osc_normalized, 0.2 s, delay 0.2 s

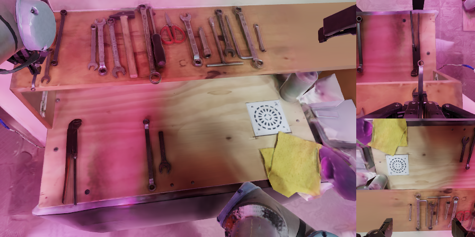R 375 -372 583, 48 1 -87, 2 100 3, 88. L 541 281 348, 0 0 -100, 5 100 0, 7. Camera 71 1 902, 45 -13 -88, -14 -99 7

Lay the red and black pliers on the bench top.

[0.000, 0.000, 0.000, 0.000, 0.000, 0.000, -1.00, -0.329, -0.129, -0.008, -0.002, 0.000, 0.013, 1.00]
